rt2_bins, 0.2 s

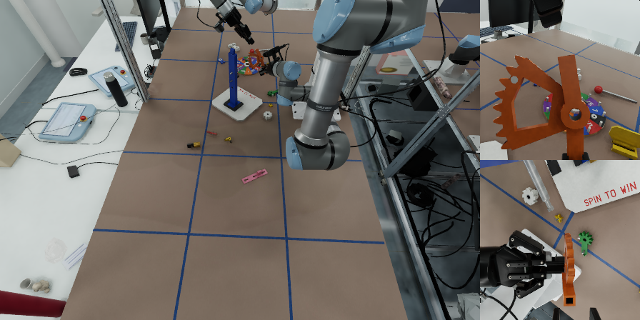R 377 -116 312, -64 14 -76, 36 -82 -45, 32. L 293 -67 196, 34 -80 -50, -85 -49 19, 15. Camera 383 1114 1006, 2 -57 -82, -100 -4 0

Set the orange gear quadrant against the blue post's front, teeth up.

0 128 128 128 128 128 128 162 128 128 128 127 127 128 254
